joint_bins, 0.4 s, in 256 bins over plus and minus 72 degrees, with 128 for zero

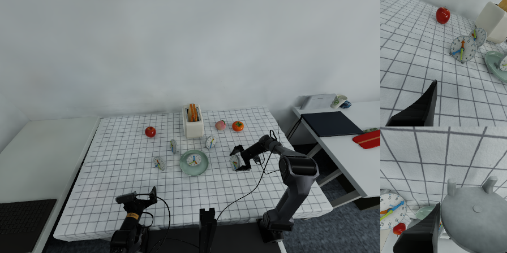R joints -9 104 -61 42 62 53, 316 -215 70, 0 59 -81, -99 -9 -7, 93. L joints -5 1 1 -4 27 -17, 167 275 119, 88 -11 -45, 4 -95 31, 100. Camera -112 53 874, 67 -2 -74, -6 -100 -2

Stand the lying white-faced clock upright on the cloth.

128 136 128 129 126 127 199 128 128 128 128 128 128 255
